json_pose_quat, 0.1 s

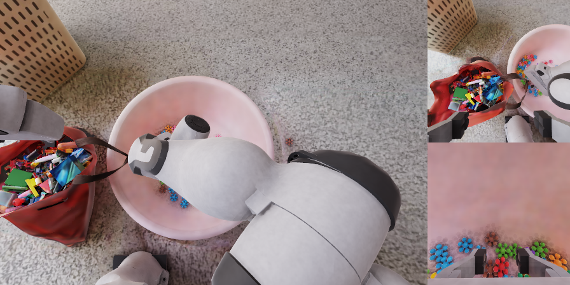R 304 150 65, -35 44 -83, 76 65 2, 35. L 330 341 442, -1 2 -100, -1 -100 -2, 77. Camera 190 -10 871, 27 -1 -96, -2 -100 0
{"right": {"position": [0.304, 0.150, 0.065], "rotation": [0.264, -0.395, -0.870, -0.133], "gripper": 0.035}, "left": {"position": [0.330, 0.341, 0.442], "rotation": [0.010, -1.000, 0.007, 0.003], "gripper": 0.077}}

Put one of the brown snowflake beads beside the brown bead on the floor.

{"right": {"position": [0.298, 0.135, 0.080], "rotation": [0.267, -0.401, -0.868, -0.118], "gripper": 0.036}, "left": {"position": [0.329, 0.341, 0.442]}}
